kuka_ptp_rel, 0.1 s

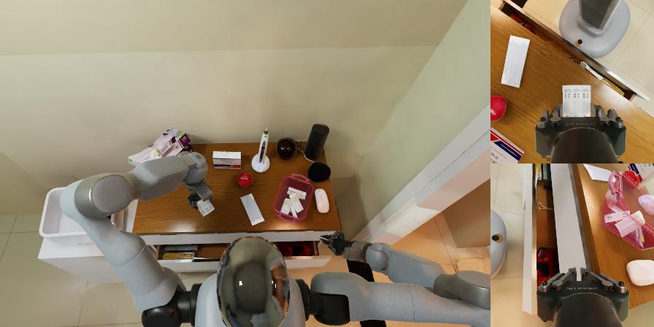R joints -47 -20 -45 122 12 14 0, 287 -337 -32, 51 46 -73, 85 -15 50, 9. L joints 102 68 -52 -111 -39 -12 47, 399 158 109, 0 -4 -100, -56 83 -3, 55. Camera -100 25 1240, 52 -3 -85, -5 -100 1

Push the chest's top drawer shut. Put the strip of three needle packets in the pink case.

R: PTP_REL {A1 0.71, A2 -4.78, A3 0.40, A4 0.89, A5 1.73, A6 3.69, A7 -1.46}
R: GRIP(50.8)
L: PTP_REL {A1 1.98, A2 0.54, A3 -3.91, A4 1.57, A5 -0.58, A6 0.95, A7 0.74}
L: GRIP(48.2)
